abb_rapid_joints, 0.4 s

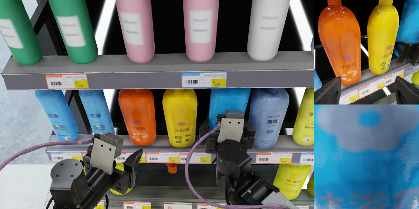R joints 43 64 49 13 44 5, 336 -72 358, 100 -1 -3, -1 -100 -5, 84. L joints 1 35 71 -48 26 5, 186 160 436, 89 -42 -17, -43 -90 0, 59. Camera -246 5 1077, 66 11 -74, 7 -99 -8
T_ROB_R: MoveAbsJ [43.1,64.1,48.6,13.0,43.9,4.8], vmax, fine, tool0;
T_ROB_R: g_MoveTo 84.4;
T_ROB_L: MoveAbsJ [0.9,34.6,71.1,-47.7,25.9,4.8], vmax, fine, tool0;
T_ROB_L: g_MoveTo 58.9;

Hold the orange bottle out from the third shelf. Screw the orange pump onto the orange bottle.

T_ROB_R: MoveAbsJ [42.3,65.5,41.0,28.2,42.1,0.0], vmax, fine, tool0;
T_ROB_R: g_MoveTo 43.9;
T_ROB_L: MoveAbsJ [0.9,34.6,71.1,-48.0,25.9,4.8], vmax, fine, tool0;
T_ROB_L: g_MoveTo 59.7;
